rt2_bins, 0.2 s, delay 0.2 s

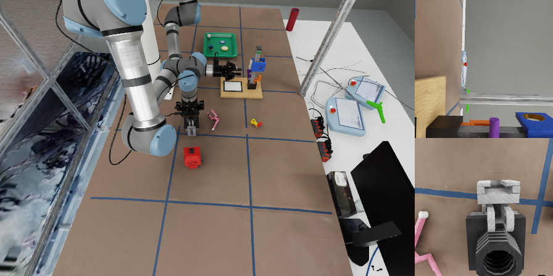R 280 -331 121, -3 27 -96, -99 -13 0, 77. L 556 42 116, 100 3 0, 0 1 100, 32. Camera 410 -1103 1005, -3 57 -82, 100 6 1

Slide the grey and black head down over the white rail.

0 128 126 126 128 128 128 29 128 128 128 128 128 128 162
